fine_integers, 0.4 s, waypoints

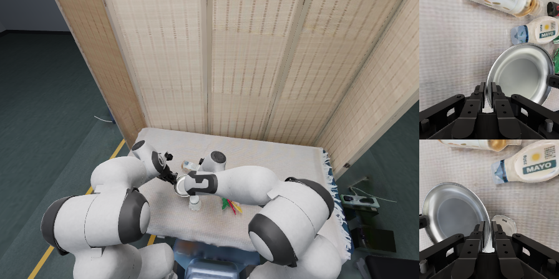R 405 91 137, 5 33 -94, -14 -93 -33, 9. L 424 229 138, -5 -33 -94, -13 -93 34, 8. Camera -59 -11 1091, 64 4 -76, 5 -100 -1
40514,9083,13712,-27927,2098,-310,941,42354,22878,13751,27921,-1880,-345,850

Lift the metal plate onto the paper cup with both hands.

36462,5377,13727,-27888,2073,-351,9,38294,19160,13673,27882,-1892,-330,9
